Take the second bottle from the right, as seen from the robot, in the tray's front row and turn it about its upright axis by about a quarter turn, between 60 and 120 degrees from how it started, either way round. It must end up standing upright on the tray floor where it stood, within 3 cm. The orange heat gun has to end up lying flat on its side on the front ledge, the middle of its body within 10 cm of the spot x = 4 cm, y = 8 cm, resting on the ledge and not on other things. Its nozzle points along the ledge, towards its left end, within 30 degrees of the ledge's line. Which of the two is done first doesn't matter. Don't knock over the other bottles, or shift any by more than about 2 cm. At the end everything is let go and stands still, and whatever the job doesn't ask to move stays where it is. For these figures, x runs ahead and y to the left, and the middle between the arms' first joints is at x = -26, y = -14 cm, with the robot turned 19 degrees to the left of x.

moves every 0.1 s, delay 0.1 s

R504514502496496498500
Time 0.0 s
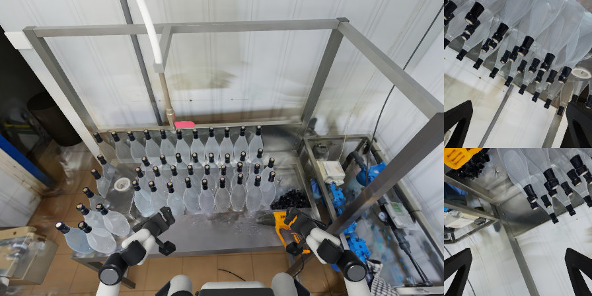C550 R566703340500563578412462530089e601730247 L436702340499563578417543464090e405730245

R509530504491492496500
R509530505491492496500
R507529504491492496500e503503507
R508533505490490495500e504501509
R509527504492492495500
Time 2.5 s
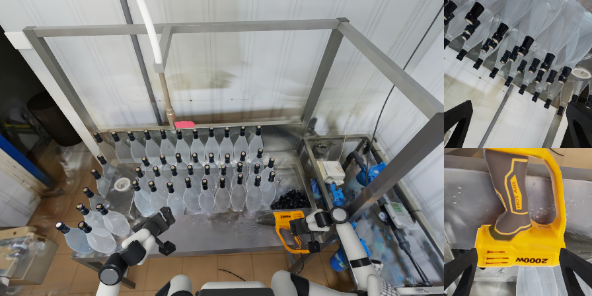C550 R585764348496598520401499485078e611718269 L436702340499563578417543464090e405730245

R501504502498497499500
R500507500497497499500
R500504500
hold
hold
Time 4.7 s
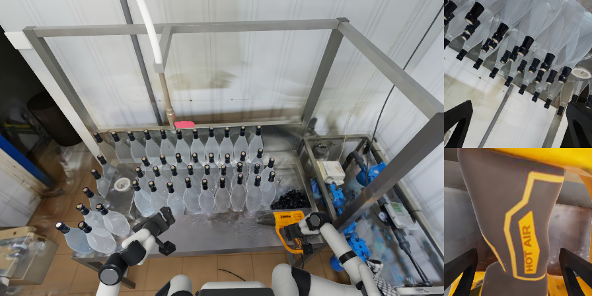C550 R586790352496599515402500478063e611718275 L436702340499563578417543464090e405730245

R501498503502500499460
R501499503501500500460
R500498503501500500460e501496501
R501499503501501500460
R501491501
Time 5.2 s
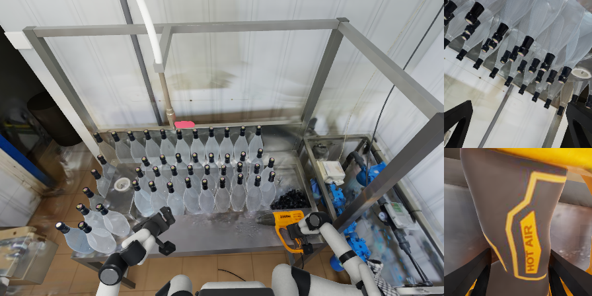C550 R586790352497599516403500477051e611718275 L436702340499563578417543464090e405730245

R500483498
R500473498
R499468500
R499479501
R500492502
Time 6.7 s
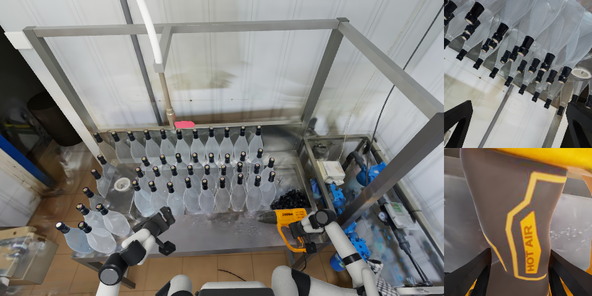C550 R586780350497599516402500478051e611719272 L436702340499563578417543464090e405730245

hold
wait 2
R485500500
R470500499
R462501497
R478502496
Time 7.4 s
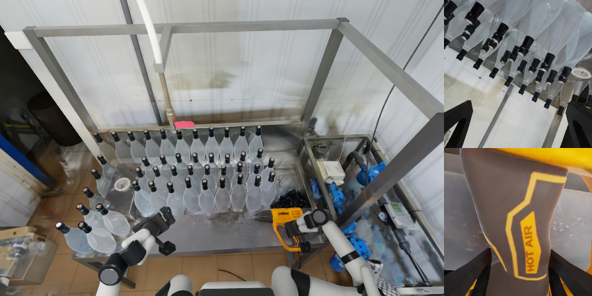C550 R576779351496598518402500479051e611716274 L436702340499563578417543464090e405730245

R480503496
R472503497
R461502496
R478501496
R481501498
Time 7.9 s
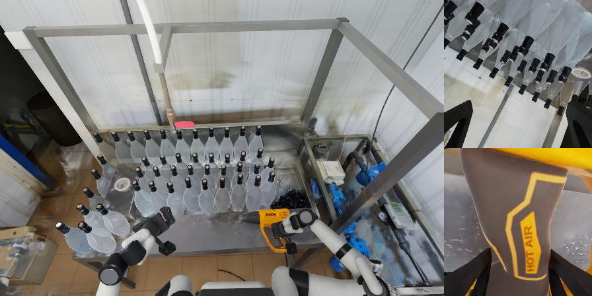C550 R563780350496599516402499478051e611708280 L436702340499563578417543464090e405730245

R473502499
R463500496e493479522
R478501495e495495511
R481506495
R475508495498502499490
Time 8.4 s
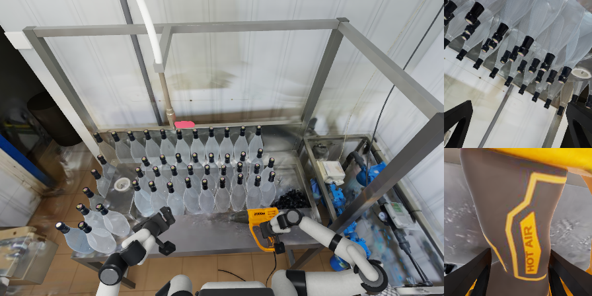C550 R550780350496598517402500479051e608699288 L436702340499563578417543464090e405730245

R464502496
R479501497
R480503496e491495515
R471502498e487494520
R465502498
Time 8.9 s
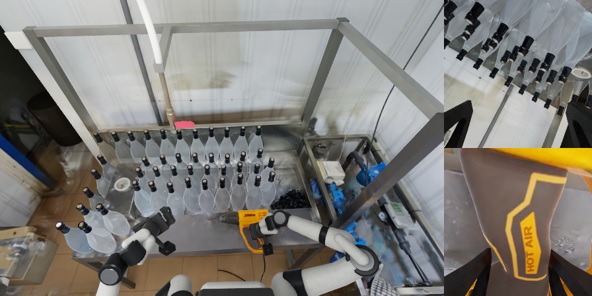C550 R534779349496598517402499479051e603692298 L436702340499563578417543464090e405730245

R483505497
R482503498
R472502500500501499490
R464500500
R482503499
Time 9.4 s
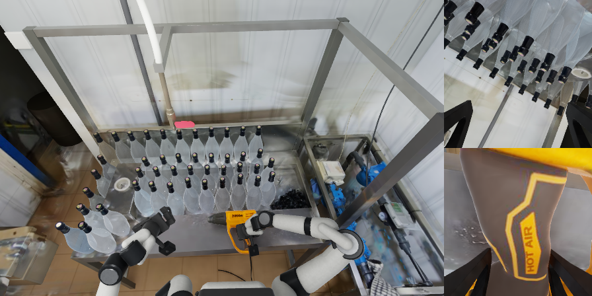C550 R521779348496598517402500479051e594688308 L436702340499563578417543464090e405730245

R483503499
R474502501
R464500501501501500490
R481502500
R482505500e480497513
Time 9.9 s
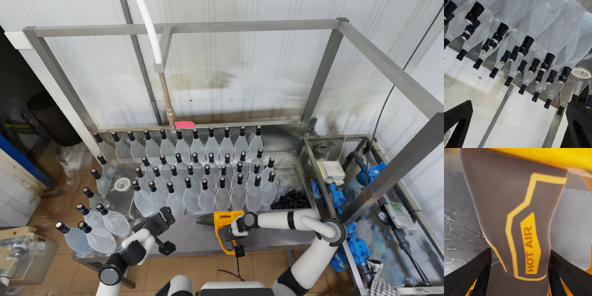C550 R507780347496599517402500480051e583686318 L436702340499563578417543464090e405730245

R477505502e477498515
R473503502
R484509502
R494514504
R498514504
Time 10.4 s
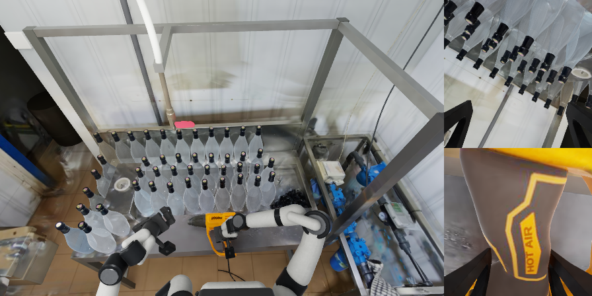C550 R497783346497599516402501480051e574687324 L436702340499563578417543464090e405730245

R499512505
R499510506
R500508506
R501508505
R502508504
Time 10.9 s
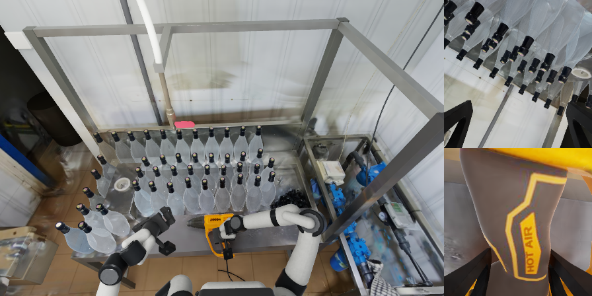C550 R495788347497599516402501480051e571689326 L436702340499563578417543464090e405730245

R502509504
R502506504
R502503504501500500526
R502501505501500500526
R502501504500501500522
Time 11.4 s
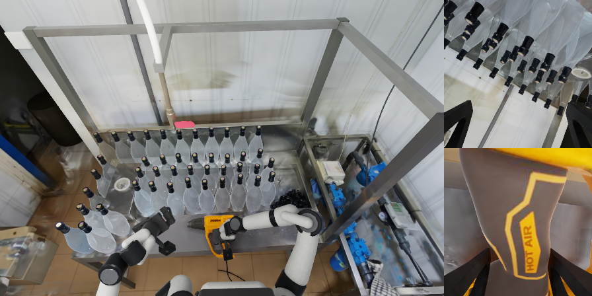C550 R495790347497599517402500480072e571691326 L436702340499563578417543464090e405730245

R504503501500500499504
R504503500
R504503499
R503502499
R503502500
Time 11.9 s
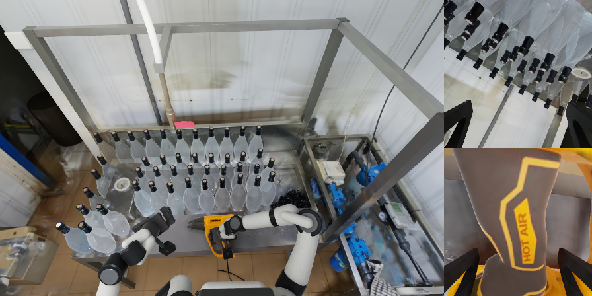C550 R495789348497598517402500480075e571690326 L436702340499563578417543464090e405730245

R502502500
hold
hold
hold
R501478496
R502456492
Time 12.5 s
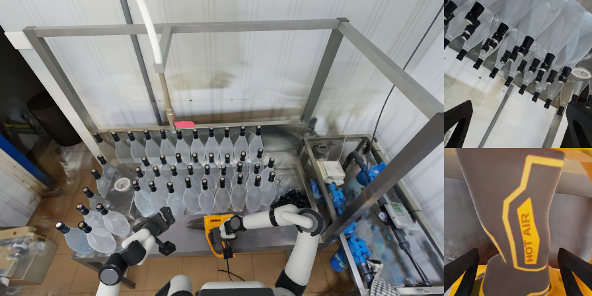C550 R496789348498599517402501481075e572689326 L436702340499563578417543464090e405730245

R502442496
R506445501
R515453507
R520458513501501501500
R528464524
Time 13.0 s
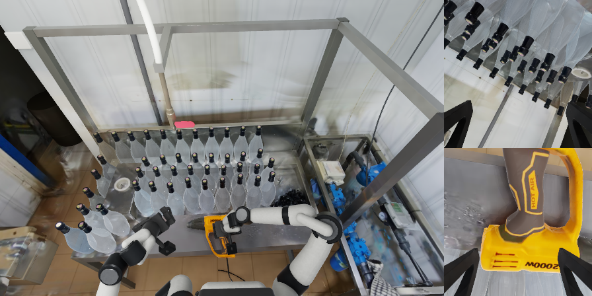C550 R500765347497598517402501480075e579679317 L436702340499563578417543464090e405730245

R533468531
R535469534502502500495
R535469534503502500495e516503487
R535469533502502500495e513503490
R536471533
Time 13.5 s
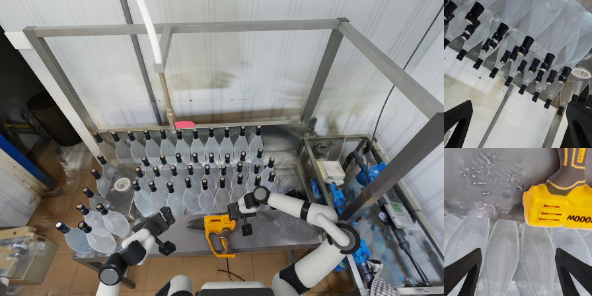C550 R517750362497598518402500483070e588677309 L436702340499563578417543464090e405730245

R536471532501502500500
R534470533
R529474529502501500495
R523479525502501500495
R517484519
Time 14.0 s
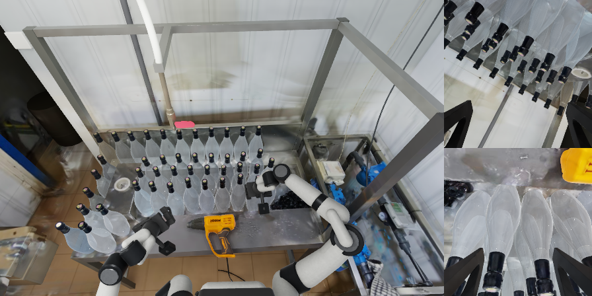C550 R534736379497598520401500487064e589676308 L436702340499563578417543464090e405730245

R515488525
R511491529
R508494528
R503502522
R499505518
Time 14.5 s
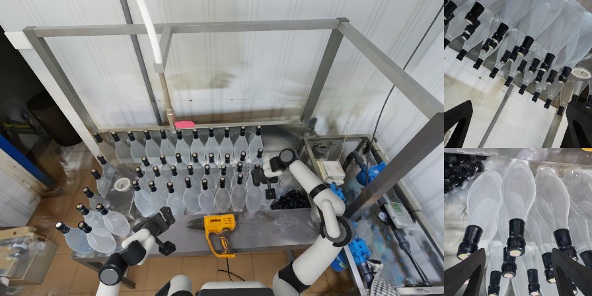C550 R542729394498597522401501487063e582675315 L436702340499563578417543464090e405730245

R496506514
R497505512
R498504510
R497503508
R497504506
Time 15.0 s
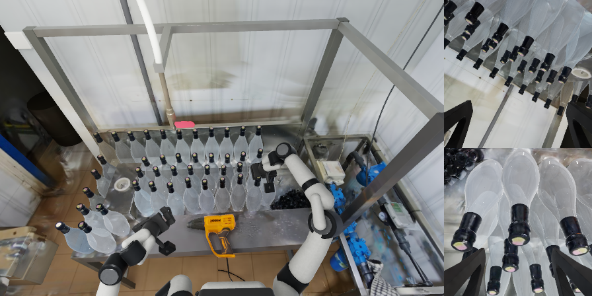C550 R541730400498598522401501487063e576676320 L436702340499563578417543464090e405730245

R498504506
R499503506
R498503506
R497503503
R498503500
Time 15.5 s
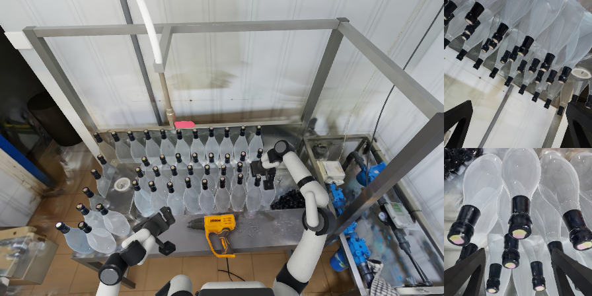C550 R541730403498598522401501486063e573678323 L436702340499563578417543464090e405730245

R499502499
hold
hold
R499501499
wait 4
R500511501
R500519503
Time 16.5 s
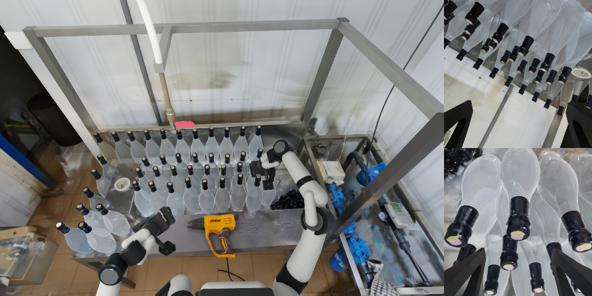C550 R541732403499598521401502486063e572679323 L436702340499563578417543464090e405730245

R498520502
R497514502
R496510502e502499499
R496508501e501496498
R500507501
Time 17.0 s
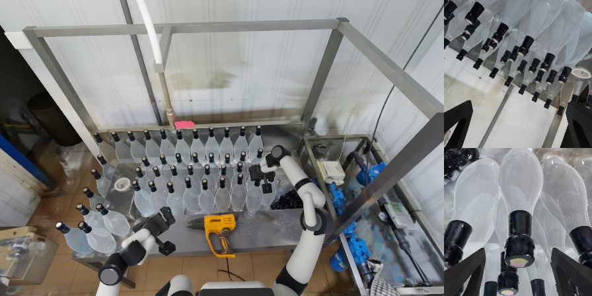C550 R541742403498598519401501485063e573683324 L436702340499563578417543464090e405730245

R499502502
R499503502
R498504501
R498506500
R497504500
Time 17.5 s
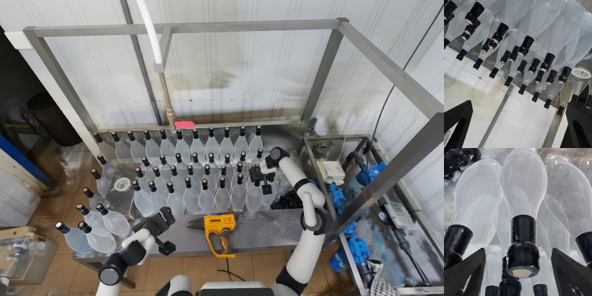C550 R541744404499598520401502486063e573683324 L436702340499563578417543464090e405730245

R498500501501501501460e500494498
R498498502501501501460e500493498
R500497501501501500460
R499495503502500500471
R499495503502500500471
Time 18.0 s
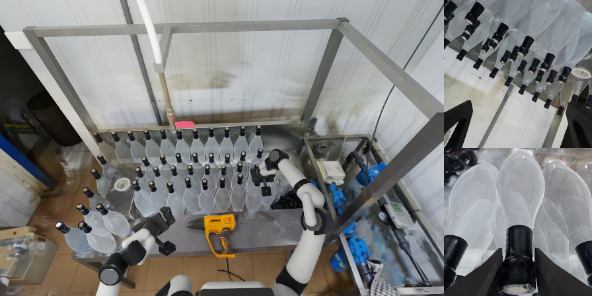C550 R541746403498598519401500486030e573682324 L436702340499563578417543464090e405730245

R499496502501500500471
R499496502501507500490
R500497502501513499490
R501496502501518499490
R502496501501520499490
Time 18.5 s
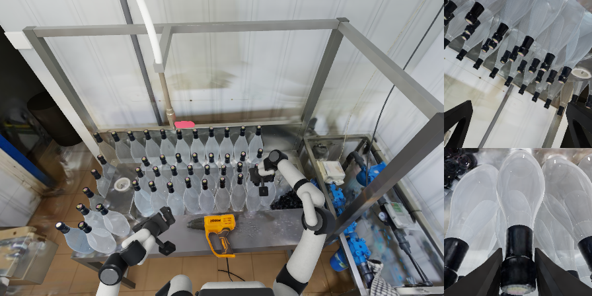C550 R540746403501598520400502498030e574680323 L436702340499563578417543464090e405730245

R502496501501520499490
R502496500500520499490e509500494
R502496499500520499490e511504494
R502497499501520500490
R501497500501520500490
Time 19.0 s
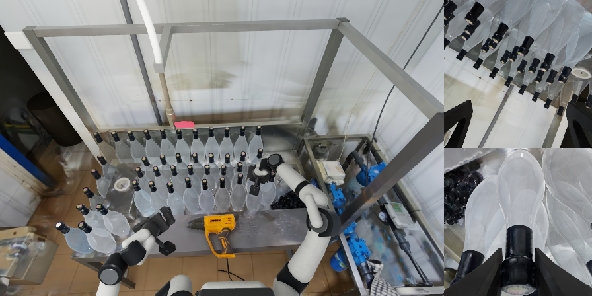C550 R541746403511598518406504535030e576677321 L436702340499563578417543464090e405730245

R501497500500520499490
R500497499500520499490e502503499
R499497499500520499490e502505500
R498498499500520500490
R500497500500520500490
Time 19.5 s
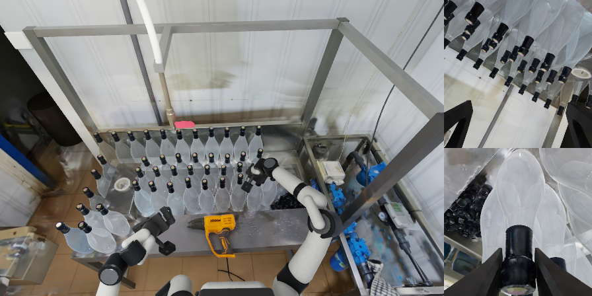C550 R542746404519597512429505570030e576677321 L436702340499563578417543464090e405730245

R497497499500519499490
R497497498500519498490
R498497499500519498490e493503505
R498498499500519499490e492504506
R498498500500517500490
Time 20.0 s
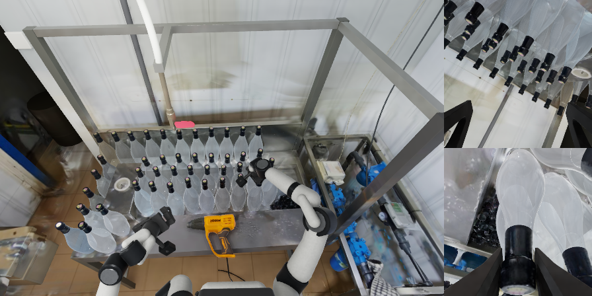C550 R542746403525597504458507591030e572677322 L436702340499563578417543464090e405730245

R498498501500516499490
R498498501500509500490
R498498500
R499498500
R498498500
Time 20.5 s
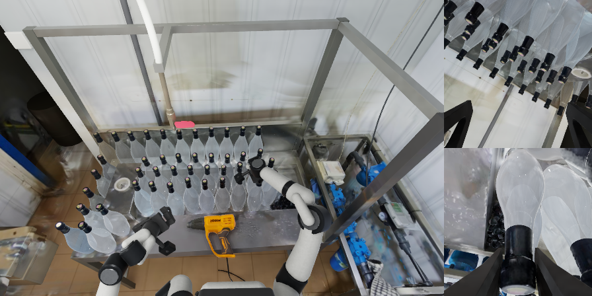C550 R542746403526597501471507596030e569677324 L436702340499563578417543464090e405730245

R498498500
R499498500
R499498500
R498498500
R499498500
R499498500
R499498500500499500533
R499498501500499500533
R500499501500500499529
R502506498499500499508
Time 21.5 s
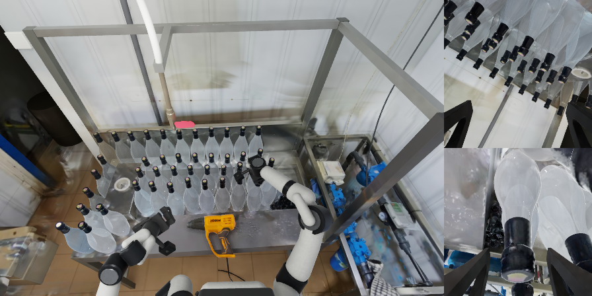C550 R541743404525597503471504596061e569676324 L436702340499563578417543464090e405730245

R502507497
R501506498
R501504499
R501482500
R501460500
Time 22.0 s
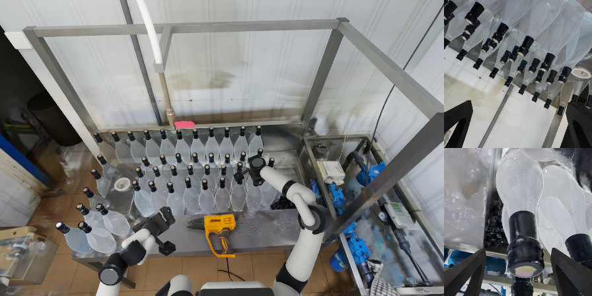C550 R541744403525597501471506596062e570675323 L436702340499563578417543464090e405730245

R501444492
R502438484
R499463486
R498487495
R499501498
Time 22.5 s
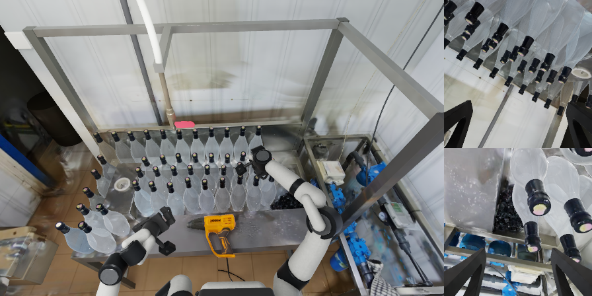C550 R542722399526597503471505596062e572667317 L436702340499563578417543464090e405730245

R500502498
hold
hold
hold
hold
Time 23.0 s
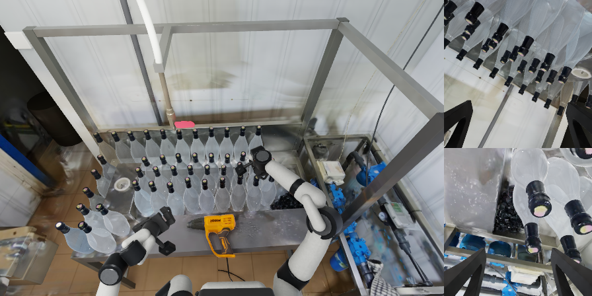C550 R542723399526597503471505595062e572667317 L436702340499563578417543464090e405730245

hold
hold
hold
hold
hold
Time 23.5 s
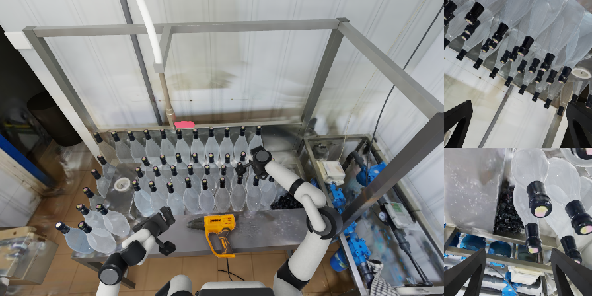C550 R541723399526597502471505595062e572667317 L436702340499563578417543464090e405730245

hold
hold
hold
hold
hold
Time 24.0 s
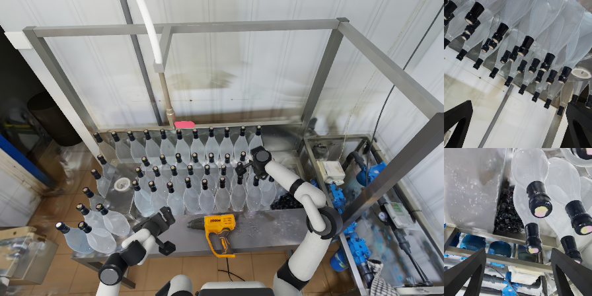C550 R541723399526597502471506595062e572667317 L436702340499563578417543464090e405730245

done
